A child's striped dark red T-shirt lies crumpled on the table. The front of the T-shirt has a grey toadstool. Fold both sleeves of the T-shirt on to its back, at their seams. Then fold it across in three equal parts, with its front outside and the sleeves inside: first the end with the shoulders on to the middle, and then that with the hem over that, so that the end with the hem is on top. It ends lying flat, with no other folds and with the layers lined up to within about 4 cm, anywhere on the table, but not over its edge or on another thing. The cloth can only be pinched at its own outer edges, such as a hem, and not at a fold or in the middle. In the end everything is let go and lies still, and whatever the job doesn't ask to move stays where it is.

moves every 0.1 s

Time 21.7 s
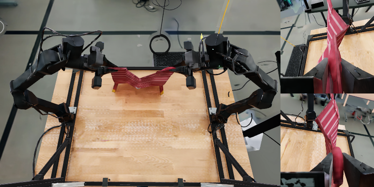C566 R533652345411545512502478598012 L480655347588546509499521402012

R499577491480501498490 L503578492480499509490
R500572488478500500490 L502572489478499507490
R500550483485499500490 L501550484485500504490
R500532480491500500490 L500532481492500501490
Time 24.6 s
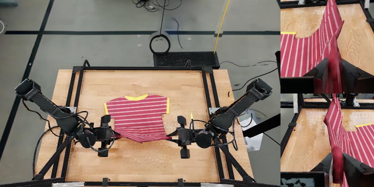C566 R533709283413549502501497600012 L479712285583556504499508400012

R499514481500497491490 L503513476508497502490
R498519475500496488490 L505518470509495504490
R498524473500496488490 L506522468511494507490
R498524475500496489490 L507523470511494509490
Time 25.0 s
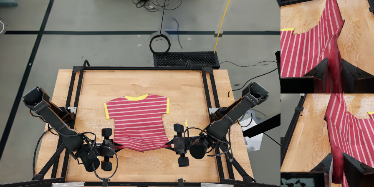C566 R532717274421562499496497600012 L481720273578560517504522403012

R499526477500497491490 L507525474511495509490
R499526478500497492490 L506526476511495509490
R499528481500498494490 L506526480511495507490
R498527484500498495490 L505526483511496505490
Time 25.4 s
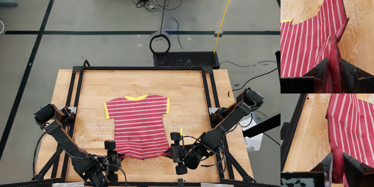C566 R532728266428570497492497600012 L483731264569565532508538408012

R499527487500499497490 L503527487511498503490
R500527489 L502526490510499502490
R500527492 L502525494509500501490
R499526494 L502525495509500501490
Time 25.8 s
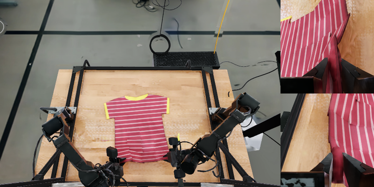C566 R532739262430571496491497600012 L484742261567561542507551414012

R500524496 L501522496508500501490
R500521496 L501520498507500500490
R500513498 L501512498504500500490
R500507500 L501506499
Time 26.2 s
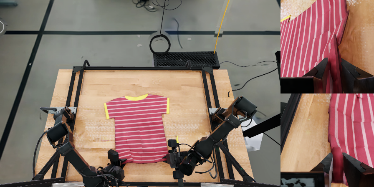C566 R532746261430571496491497600012 L484748260567558547507558419012

R499502500500500500521 L500502499500500500521
R500501500500500500521 L500501500500500500521
R500500500500500500517 L500500500500500500517
hold
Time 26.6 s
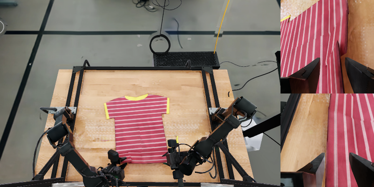C566 R532747261430571496491497600031 L484749260567558547507558419031

hold
hold
hold
R502497502498504498500 L497498500497495500500
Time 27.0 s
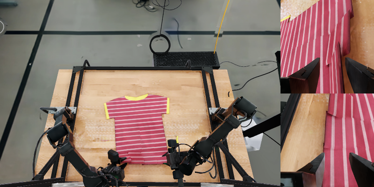C566 R532747261430571496491497600031 L484749260567558547507558418031

R504494504497509496500 L495496501494490500500
R508490512493517494500 L489492508488481500500
R511488519491523492500 L485490514485475500500
R513490530490526490500 L481491524482471499500
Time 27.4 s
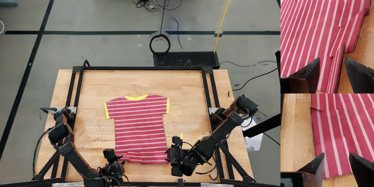C566 R536744265436576505513504599031 L480746263555565552527545415031

R513491538490526490500 L480491532483470499500
R514494547490526490500 L478495540483471499500
R514495550489525491500 L477495545483472499500
R514499554490525491500 L478498549483473500500
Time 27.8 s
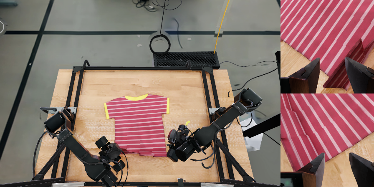C566 R541740283450585515549513586031 L472742278535576554561525425031

R513500555490524491500 L478499550483473500500
R512502555491523491500 L478500550484473499500
R512503556491523491500 L479501551484474499500
R512504555491524491500 L479503552484474500500
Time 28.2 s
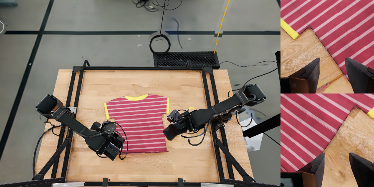C566 R547741305466592518576515563031 L463741298517588545586510449031

R511505554490524490500 L480504551483473499500
R510506552490525490500 L481505548483472499500
R509507550490526491500 L483506546483471499500
R508509541490525490500 L486508539482472499500
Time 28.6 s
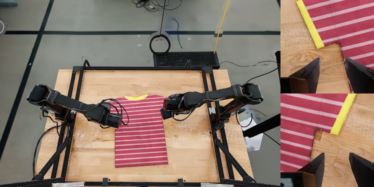C566 R552743328487598513596509526031 L456743320502597524599500489031

R507510536489526490500 L487509534482471499500
R504510524490524491500 L491509523483473500500
R503510516491523492500 L494509514485475500500
R501506507494515494500 L497506506490484500500
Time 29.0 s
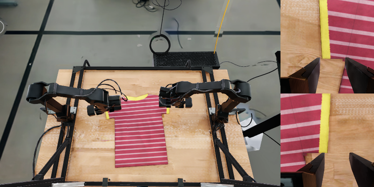C566 R554747336502600502600498493031 L452746329498600502597501525032

R501503503497508497500 L498504503495491500500
L500502500498497500500
hold
hold
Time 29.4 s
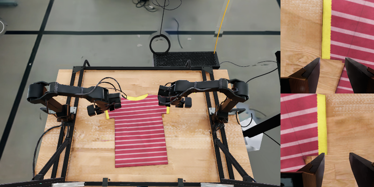C566 R554748337504600500599496489031 L452747330498600499595502530032

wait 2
R497505502 L497505502
R494509505 L495509504500501500500
R492516507 L493517506500502500500
R491521509500499500500 L492522507500503500500
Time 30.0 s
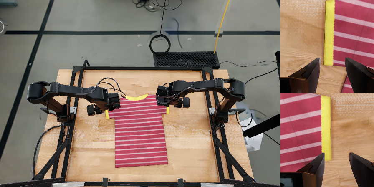C566 R552751338504600500599496489031 L450750331498600499596502529032

R492522507 L493522506
R495520505 L494521504500502500500
R497516502 L497517503
R498513501500499500500 L498514502500502500500
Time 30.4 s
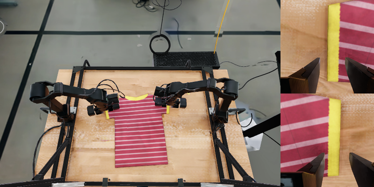C566 R550760341504600500599496490031 L448759333499600499596501526032

R499508501 L499508500
R500504500 L500504500
R500501500500500500468 L500501500500500500469
R500501500500500500468 L499501500500500501469
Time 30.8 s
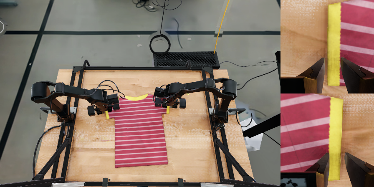C566 R550761341504600500599496490015 L448761333499600499597502525016

R499500500500500500481 L499500500500500500481
R500500500500500500489 L500500500500500500489
R500500500500500500489 L500500500500500500489
R500500500500500500489 L500500500500500500489
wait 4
L500494500501500501490
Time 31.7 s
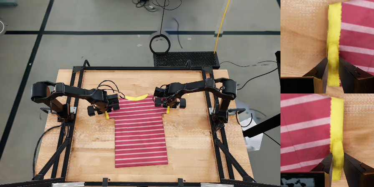C566 R550761341504600500599496490012 L448760333499600499597502525012

L500488500503500501490
L502479501505502501490
L505472502507503501490
L511471502507505504490
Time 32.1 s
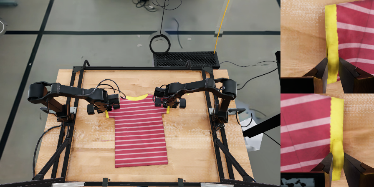C566 R550761341504600500599496490012 L450752333497600507598502522012

L516473502506506507490
L523480503504506512490
L528486503502506515490
L529495503499507517490
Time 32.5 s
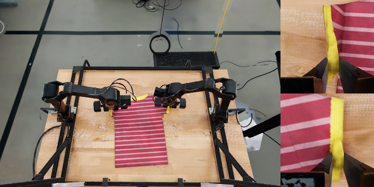C566 R550761341504600500599496490012 L458745334483598512598515515012

L530502503498507517490
L528509503497506515490
L525512502497505514490
L515509502498503509490
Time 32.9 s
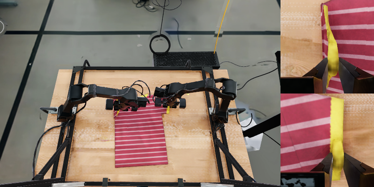C566 R550761341504600500599496490012 L470749335462592511592538505012

L507505501499502504490
L502502500499500501521
L501501500500500501521
L500500500500500500517
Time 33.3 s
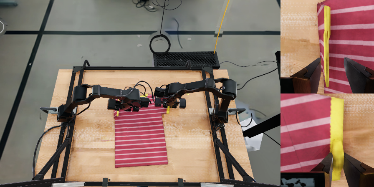C566 R550761341504600500599496490012 L471750335460591510592540504030

hold
hold
hold
hold
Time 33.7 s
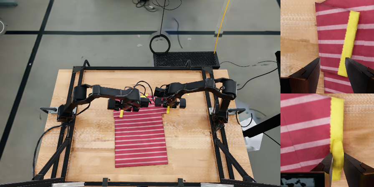C566 R550761341504600500599496490012 L471750335460591511592540504031

hold
hold
L497497501500506498500
L494493502500512496500
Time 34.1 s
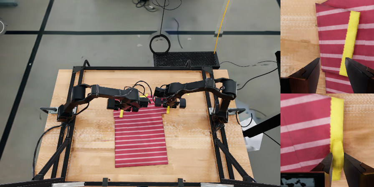C566 R550761341504600500599496490012 L470749335461591511592539502031

R500494500502499500490 L490488509500522492500
R500489500504499500490 L489485514500530488500
R498479500507498500490 L490486522500534486500
R496473500509497499490 L492489527500534486500
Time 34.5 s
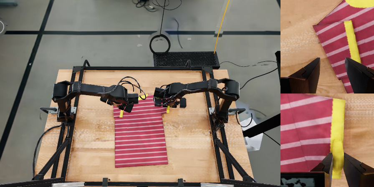C566 R549756341503600507600497493012 L466743342485596522589523462031

R489471500509494498490 L495495531501534486500
R484474500509493496490 L499498531501534486500
R478480499507492492490 L502503529501534487500
R475485498506491489490 L505507526500534487500
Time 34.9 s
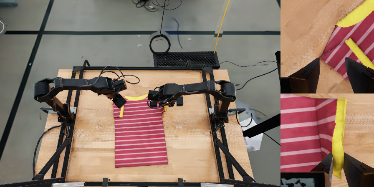C566 R543747341508598517600492500012 L465742353510597523569510429031

R471493497504491488490 L507512519500533488500
R471500498502491487490 L509513513500531488500
R473507498500492488490 L507510505500520492500
R476510498499493489490 L504505503500510496500
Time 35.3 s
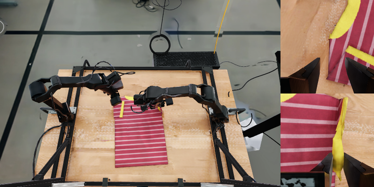C566 R530747340524595522595473513012 L468747358534593513536500407031

R486508498499495492490 L501502500500503499500
R492504499499497496490
R498502500500499499521
R500501500500500500521
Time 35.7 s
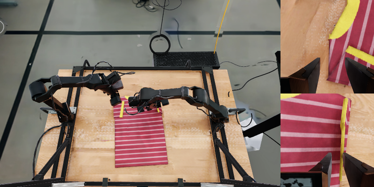C566 R527749339528593522593468517014 L468748358534593512534500406031

R501501500500500499517
hold
hold
hold
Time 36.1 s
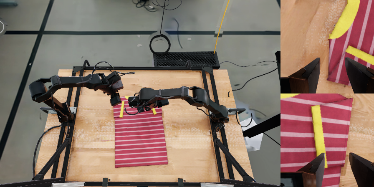C566 R527749339529593522593467517031 L468748358534593512534500406031

hold
hold
hold
R502496502500495502500
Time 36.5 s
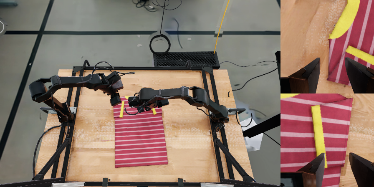C566 R528749339528593522593467518031 L468748358534593512534500406031

R505493504499489504500
R508488511499478507500
R508486516499471509500
R505487522499467510500
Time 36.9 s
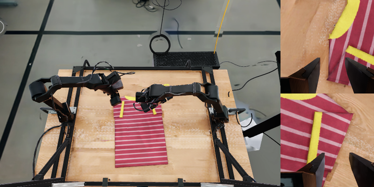C566 R530744344511596526585477547031 L468748358534593512534500406031

R502490527498466510500
R498495530499466510500
R494499530499467511500
R491505527498466511500
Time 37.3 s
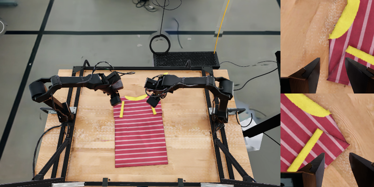C566 R529743356485597522557490581031 L468748358534593512534500406031

R490508524498466511500
R489512516499468510500
R488513511499471509500
R492510504499481506500
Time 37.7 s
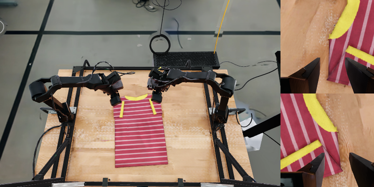C566 R525748362466594508520499598031 L468748358534593512534500406031

R496506501499490503500
R499502500500497501500
hold
hold
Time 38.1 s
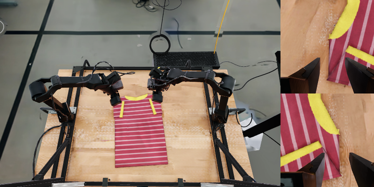C566 R524749363464593505514500599031 L468748358534593512534500406031

hold
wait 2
R497505500 L502505500
R495510502 L504510502
R493516503 L507517502
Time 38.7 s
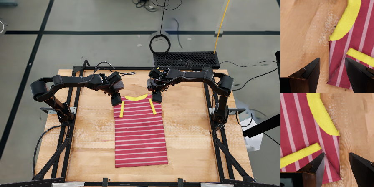C566 R523751363464593505514500599031 L470750359534593512534500406031

R492521504 L509521501500501500500
R494522502 L507521501
R495520501 L504519501500502500500
R498515501 L502516500
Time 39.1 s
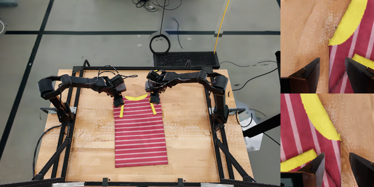C566 R521759364464593505514500599031 L472758359535593512533500406031

R499512500 L501512500
R499507500 L500508499
R500504500 L500504500
R500501500500500500469 L500502499500500500469
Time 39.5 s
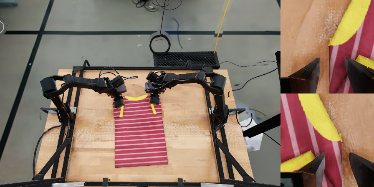C566 R521761364464593506514500599025 L472761359535593512532500405025

R499501500500500500469 L500500500500500500469
R499500500500500500481 L499501500500500500481
R500501500500500500489 L500500500500500500489
R500501500500500500489 L500500499500500500489
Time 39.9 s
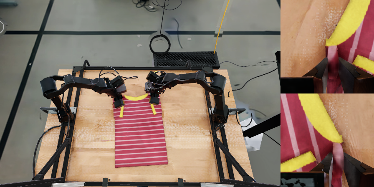C566 R520762364464593506514500599012 L472761359535593512532500405012

R501500500500500500489 L500499500500500500489
hold
hold
hold
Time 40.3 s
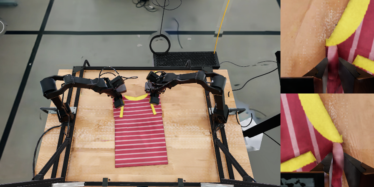C566 R520762364464593506514500599012 L472761359534593512532500405012

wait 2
R500491499500500501490 L501491499500500498490
R500481498500499503490 L501481498501501497490
R499463493501498507490 L502464493502502495490
R499450488501497510490 L502451488502502493490
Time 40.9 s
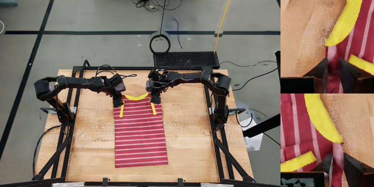C566 R521755363460592505514500599012 L472753358538592513531500405012

R501447480501496510490 L503448479502503492490
R501448474501495510490 L504450473502504493490
R503455465505494508490 L505456465506505495490
R503459460509493508490 L504460461509505496490
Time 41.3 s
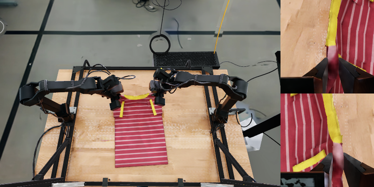C566 R521733350447585505505497600012 L475731346548586515524503403012

R505468455514493506490 L505469455515505498490
R505473452518494505490 L505475453518505500490
R506483448520494504490 L506486448521505501490
R506491447520493504490 L506493447521505502490
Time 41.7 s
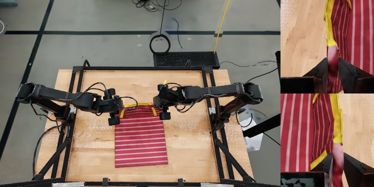C566 R522724333442579518497475597012 L477723328551581530518524405012

R506502448520494503490 L506504447521505503490
R505510448521494502490 L506511448520505503490
R505519454520495500490 L505520454519504504490
R505523460519495500490 L505525459518504504490
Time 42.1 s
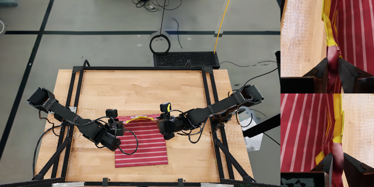C566 R525729311437569536487445583012 L479728305550571550508554416012

R503526469516497499490 L504527469516503504490
R502526474514497499490 L502527475514503504490
R501527480510497498490 L502529480510502504490
R502528483508497497490 L502530482507502505490
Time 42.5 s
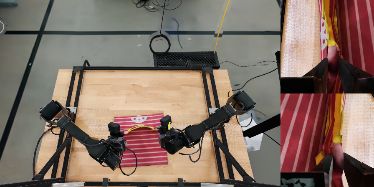C566 R526740301437564545481432571012 L480740296548564560501568427012

R501528486505498496490 L502530486503502505490
R501528489503499495490 L501529488501502504490
R500518493501499497490 L501520493
R499508496 L500511496500500502490
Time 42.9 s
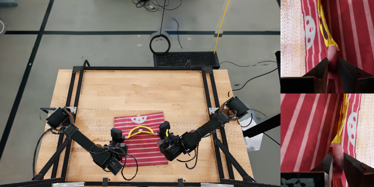C566 R527749298440565546476430567012 L480750292546565560496569428012

R499502498500500500521 L500503499500500501521
R499500499500500500521 L500501500500500501521
R499499500499500500517 L500501500500500500517
hold
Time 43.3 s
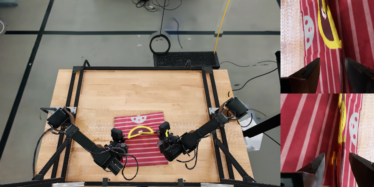C566 R527750298440566546476430567031 L480750292546565560496569428031

hold
hold
R499498500
R504493493496501499500 L497495493496499501500
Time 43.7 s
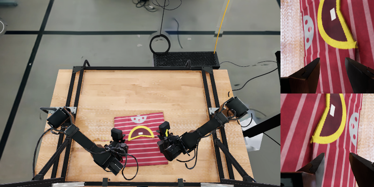C566 R527749297440566546476431568031 L480750291546566560496569428031

R508489488492503497500 L494489487491498501500
R512483472485505495500 L491482471484496501500
R517482462480507493500 L490480459479495502500
R515485451478507493500 L492484450477495502500
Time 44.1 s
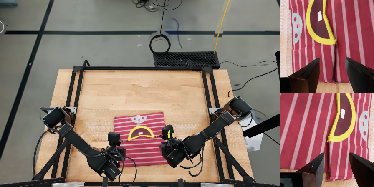C566 R532743285449578535478448583031 L477744279541579546499551414031

R513491448479507492500 L494491449478495503500
R509500446479507492500 L498498448477495502500
R508505446478508492500 L498504448477495503500
R506512455477509491500 L499511457476495503500
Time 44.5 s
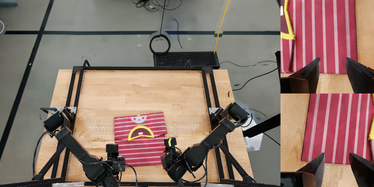C566 R535744265460591515484477596031 L475744259535591522505522403031

R504516464477508491500 L500515465475494503500
R502513480484505494500 L500513481483496502500
R501507491492503497500 L500507491491498501500
R501503498497501499500 L501502498
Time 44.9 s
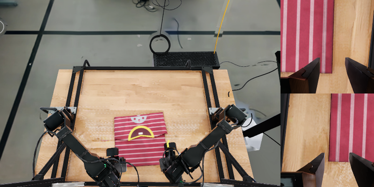C566 R536748257467594500490496599031 L475748252532595506510503401031

hold
hold
hold
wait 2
R497504500 L501504501
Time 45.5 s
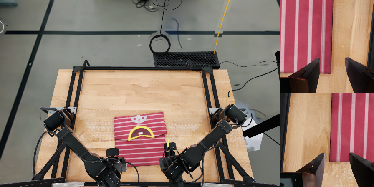C566 R536748257467595499491497600031 L475748251532595504510501400031

R494510499501501500500 L502509501
R490517498 L502517502501501500500
R489521497500502500500 L503522503
R491521498 L503522503500502500500
